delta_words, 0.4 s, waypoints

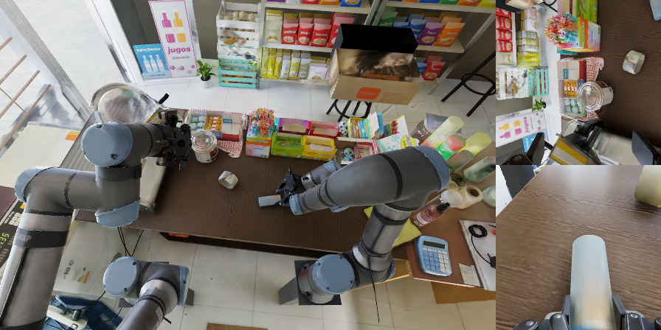R 144 1062 471, -70 70 -12, -17 0 99, 42. L -194 576 452, 15 75 64, -9 66 -75, 88. Camera 1085, 1 85 53, 100 -1 0

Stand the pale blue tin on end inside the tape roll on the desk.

R right 3 up 41 away 2 cw 1 close 40 L right 0 tipaway 0
